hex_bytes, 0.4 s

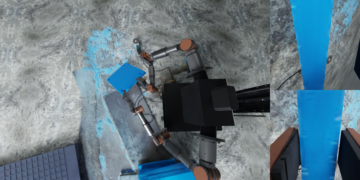R 36 1186 356, -54 65 53, -47 -76 46, 26. L -88 1177 216, -29 62 73, -45 -76 47, 60. Camera 1497, 0 98 21, 100 0 0

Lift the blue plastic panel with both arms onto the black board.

800800800800800800FFF80880D8A17ED82D80F341
